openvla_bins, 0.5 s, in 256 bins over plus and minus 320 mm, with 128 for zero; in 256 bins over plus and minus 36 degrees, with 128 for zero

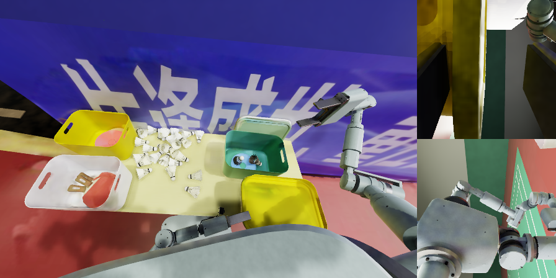R 368 -87 518, -95 22 -21, -7 54 84, 88. L 147 312 574, 97 -18 18, 6 -53 -85, 44. Base. Head -11 58. Camera 850, 6 -53 -85

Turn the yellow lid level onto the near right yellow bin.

128 128 128 128 128 128 255 113 130 126 129 127 126 127 128 128 128 128 128
